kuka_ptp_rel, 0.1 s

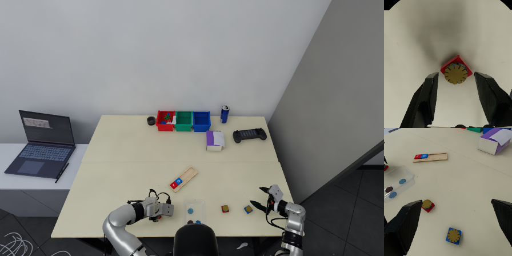R joints -11 -63 -23 17 32 27 78, 289 -289 157, 60 68 -41, 71 -69 -11, 84. L joints -99 65 -115 -17 -41 40 -34, 256 179 29, 4 -2 -100, -100 7 -5, 44. Camera -48 17 1029, 65 -2 -76, -3 -100 0

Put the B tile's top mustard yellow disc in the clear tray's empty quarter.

L: PTP_REL {A1 0.15, A2 -0.04, A3 0.06, A4 0.11, A5 0.10, A6 -0.06, A7 -0.05}
L: GRIP(44.6)
